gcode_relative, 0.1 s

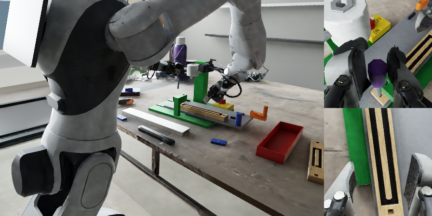R 447 -139 111, -1 64 -77, 100 1 0, 55. L 432 12 210, 76 -59 -27, -62 -79 -2, 19. Camera -370 -711 445, 64 68 -36, 73 -68 0

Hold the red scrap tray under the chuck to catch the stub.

T1 G91 G1 X-2.4 Y-19.0 Z4.4 A-0.5 B0.4 C-5.6 S30.0
T2 G91 G1 X3.0 Y-4.7 Z-3.9 A-0.9 B-1.2 C0.1 S13.6
